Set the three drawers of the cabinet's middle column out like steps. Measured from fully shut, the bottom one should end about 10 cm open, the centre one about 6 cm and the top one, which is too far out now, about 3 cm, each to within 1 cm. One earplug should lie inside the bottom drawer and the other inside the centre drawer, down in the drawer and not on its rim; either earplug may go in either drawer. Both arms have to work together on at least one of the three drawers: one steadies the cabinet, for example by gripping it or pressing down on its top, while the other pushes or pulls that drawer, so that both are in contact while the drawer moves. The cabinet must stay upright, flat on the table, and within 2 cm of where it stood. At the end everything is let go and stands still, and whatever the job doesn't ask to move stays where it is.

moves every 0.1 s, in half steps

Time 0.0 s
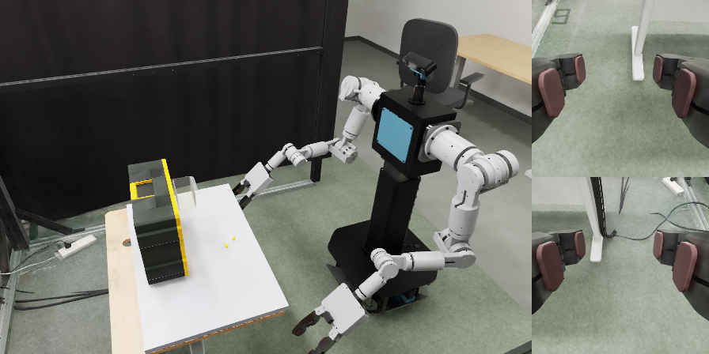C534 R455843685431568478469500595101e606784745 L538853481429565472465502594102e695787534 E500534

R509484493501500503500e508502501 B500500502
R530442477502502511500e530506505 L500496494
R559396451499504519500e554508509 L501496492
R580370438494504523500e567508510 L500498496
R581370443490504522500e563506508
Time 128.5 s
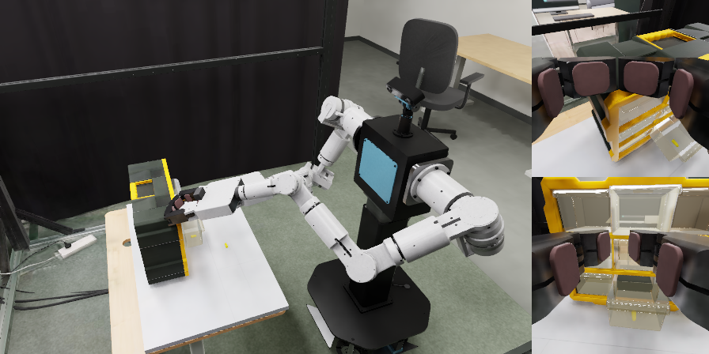C534 R437741560408503460460503592032e558779672 L416714518409537518520502598000e572720458 E500534

R427526531493514513500e525510496
R437548522497512509507e524510492
R452560510499506508505e522510493
R468560501e518508496
R480548502e512504496
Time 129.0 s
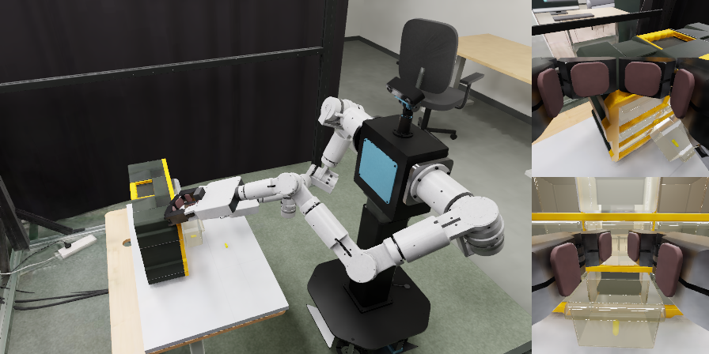C534 R423753563406495466466503594030e563781671 L416714518409537518520502598000e572720458 E500534

R494520500e505502498
R497504501502500501508
hold
hold
hold
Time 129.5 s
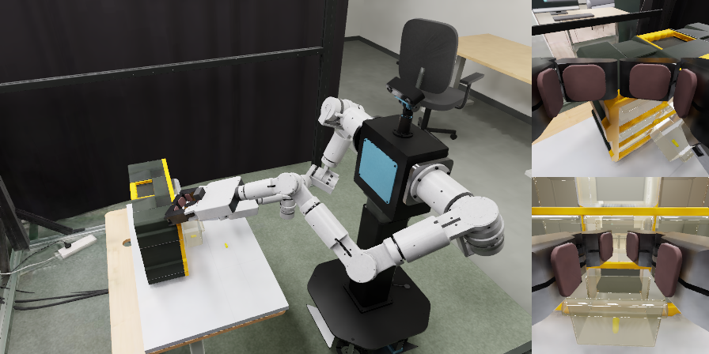C534 R423754563406495466466503594032e564781671 L416714518409537518520502598000e572720458 E500534

R500500500500500500507
R500500500500500500506
hold
hold
hold
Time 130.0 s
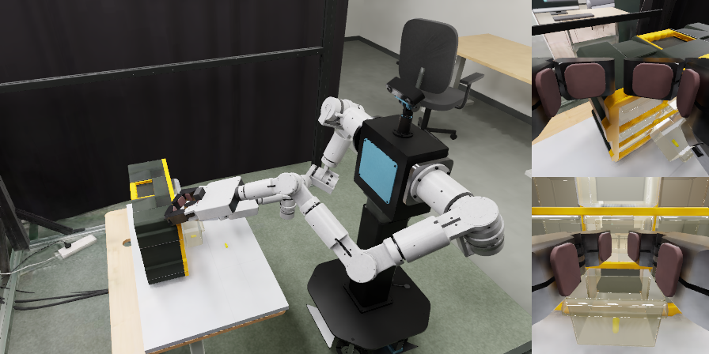C534 R423754563406495466466503594036e564781671 L416714518409537518520502598000e572720458 E500534

R500502500500500500506
hold
hold
hold
R500500500500500500507
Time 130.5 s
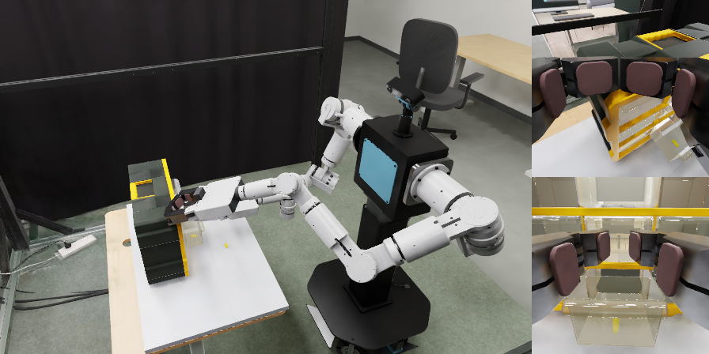C534 R423754563406495466466503594038e564781671 L416714518409537518520502598000e572720458 E500534

R500500500500500500506
hold
hold
R500500500500500500505
R500500500500500500506
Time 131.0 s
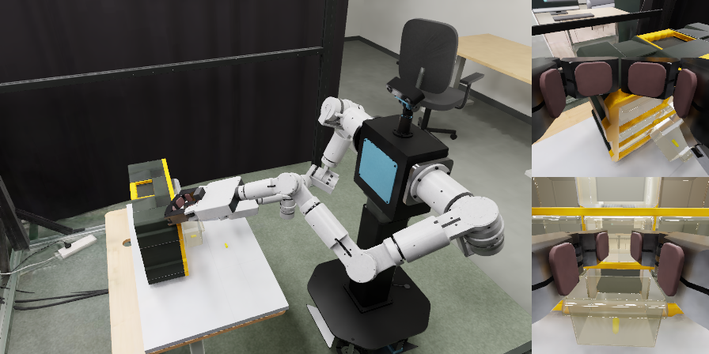C534 R423754563406495466466503594039e564781671 L416714518409537518520502598000e572720458 E500534

hold
hold
hold
R500500500500500500508
R500500500500500500505
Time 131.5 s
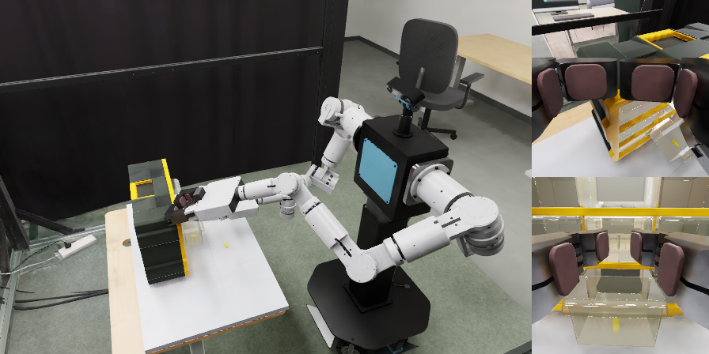C534 R423754563406495466466503594038e563781671 L416714518409537518520502598000e572720458 E500534

hold
hold
R494502494
R485502488500500500505
R483502488
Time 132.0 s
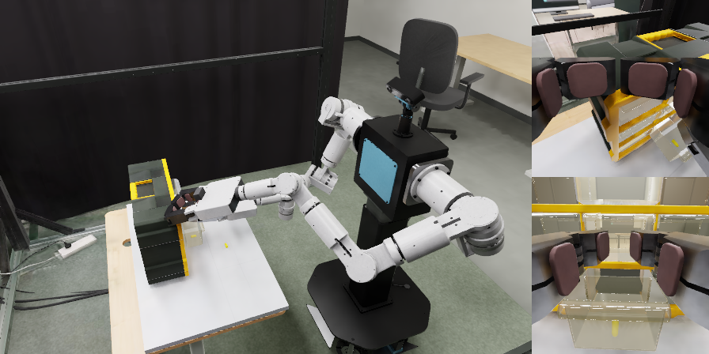C534 R421755562406495466466502594035e562781670 L416714518409537518520502598000e572720458 E500534

R485502488
R487502489
R488502492500500500507
R493502495500500500506
R493500495
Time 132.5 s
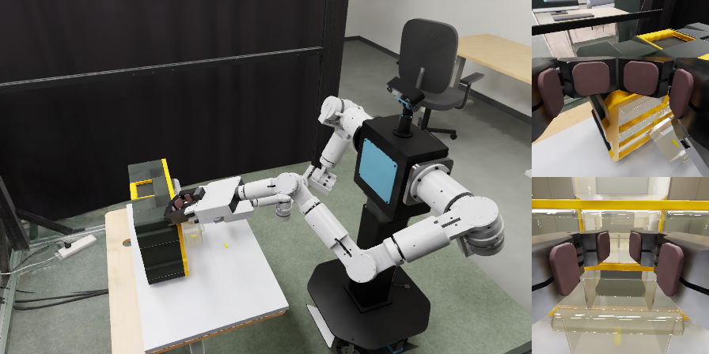C534 R418755560406495466466502594033e560780668 L416714518409537518520502598000e572720458 E500534

R491500495
R491500497500500500505
R491500497500500500508
R491498497
R494498500
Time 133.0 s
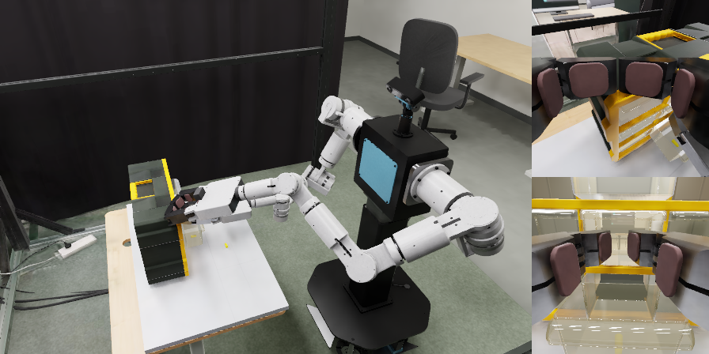C534 R416755559406495466466502594030e558779667 L416714518409537518520502598000e572720458 E500534

R496500499
R494500498500500500508
R494500498500500500506
R496500499
R496502499
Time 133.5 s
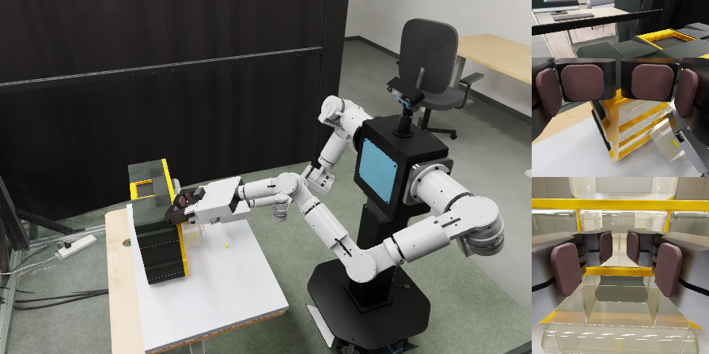C534 R415755558406495466466502594030e557779666 L416714518409537518520502598000e572720458 E500534

R494500498500500500505
R494500498500500500507
R496500499
R496500499
R494500498
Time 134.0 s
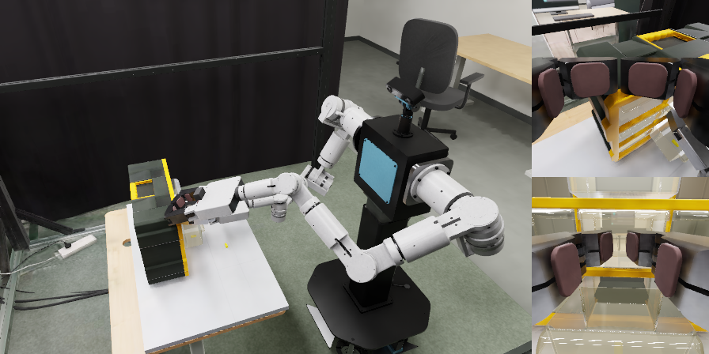C534 R413755558406495466466502594032e556779666 L416714518409537518520502598000e572720458 E500534

R494500498500500500508
R496500501500500500506
R496500499
R496500499
hold
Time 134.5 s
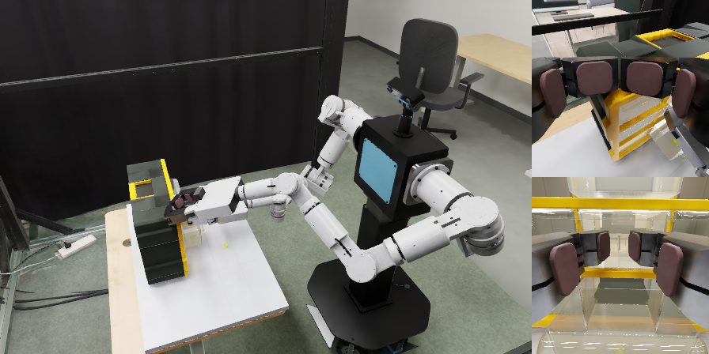C534 R412755558406495466466502594035e556778665 L416714518409537518520502598000e572720458 E500534

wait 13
R500492500
R500484500
R500484500
R500482500
R511490504
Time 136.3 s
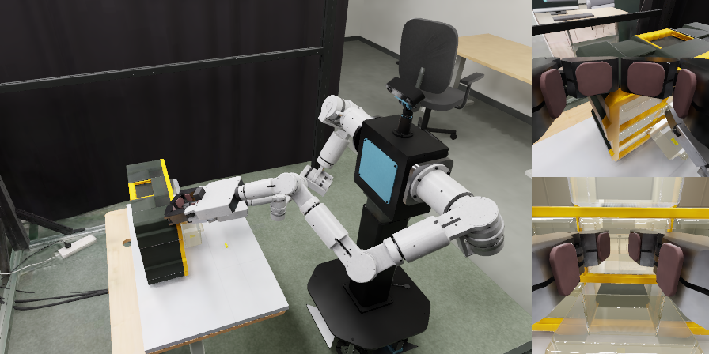C534 R413752557406495466466503594035e556778665 L416714518409537518520502598000e572720458 E500534

R523498508
R515500505
R515500505
R523500508
R526500509
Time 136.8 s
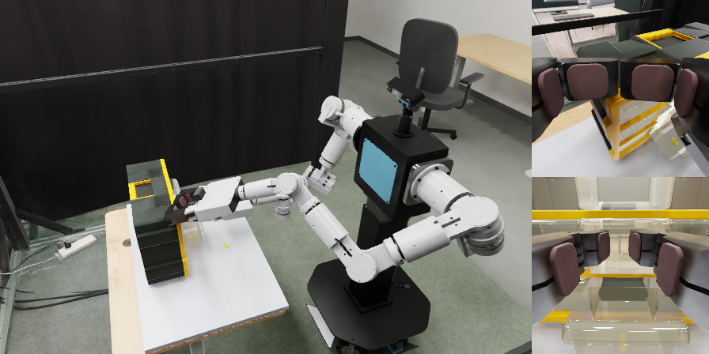C534 R418752559406496466466504594035e559780666 L416714518409537518520502598000e572720458 E500534

R526498509
R526500509
R527500508
R527500508
R521500507
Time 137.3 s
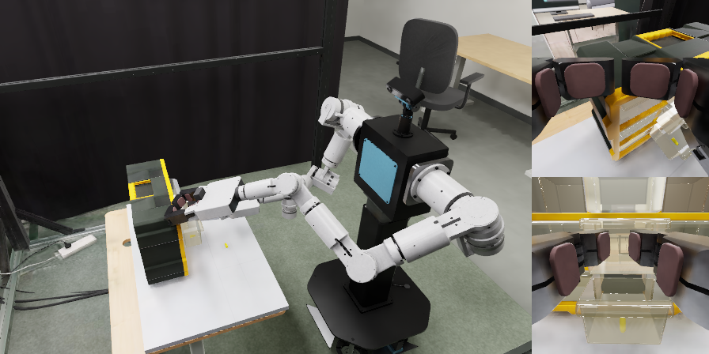C534 R425752562406496466466504594035e564782669 L416714518409537518520502598000e572720458 E500534

R521500507
R524498509
R526500509
R526500509
R526500509
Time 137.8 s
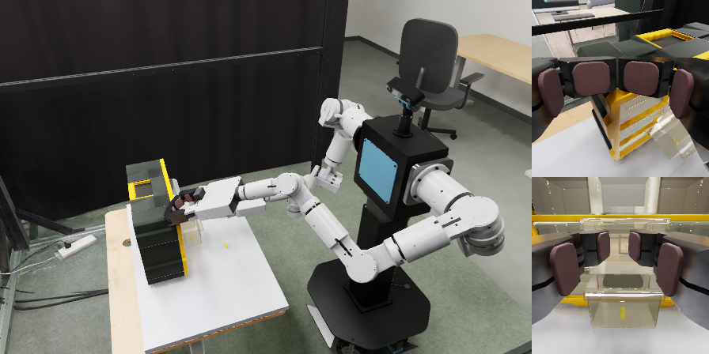C534 R431752564406496466466504594035e569783672 L416714518409537518520502598000e572720458 E500534

R526500509
R526500509
R519500507
R511500504
R509500503
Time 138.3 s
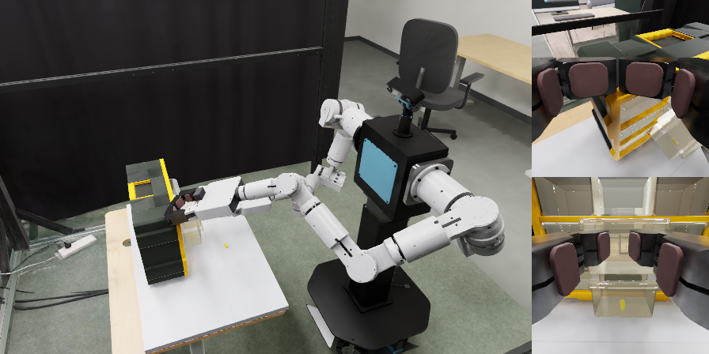C534 R436752566406496466466504594035e573784674 L416714518409537518520502598000e572720457 E500534

R506512502
R502522501
R500520500
R509512503
R517502506
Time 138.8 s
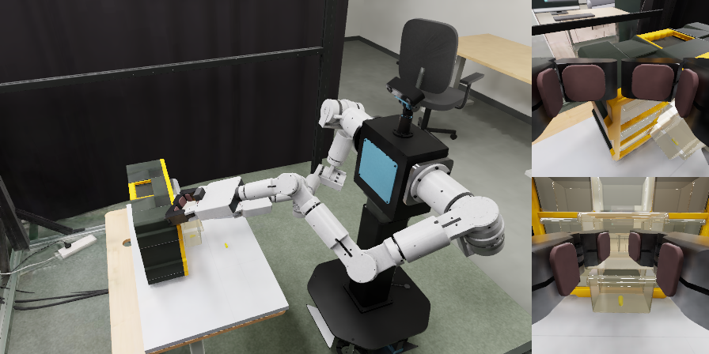C534 R438754567406495466466503594035e574784676 L416714518409537518520502598000e572720457 E500534

R517502506
R515502505
R513504505
R509502503
R513492505
